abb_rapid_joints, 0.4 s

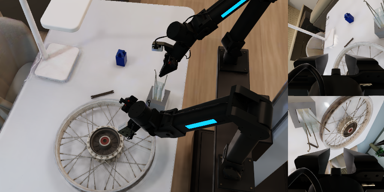R joints 24 71 33 -10 -12 36, 278 -89 276, 49 46 -74, 1 84 53, 26. L joints -10 89 41 14 35 -98, 373 86 316, 55 -67 -50, -67 1 -75, 36. Camera 246 607 1218, 8 -52 -85, -99 -15 0
T_ROB_R: MoveAbsJ [23.5,71.4,32.6,-9.7,-11.7,36.3], vmax, fine, tool0;
T_ROB_R: g_MoveTo 25.9;
T_ROB_L: MoveAbsJ [-9.7,88.6,40.7,13.5,35.4,-98.0], vmax, fine, tool0;
T_ROB_L: g_MoveTo 36.4;

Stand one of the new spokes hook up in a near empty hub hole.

T_ROB_R: MoveAbsJ [34.2,56.6,22.1,-13.4,9.7,22.1], vmax, fine, tool0;
T_ROB_R: g_MoveTo 26.0;
T_ROB_L: g_MoveTo 36.0;
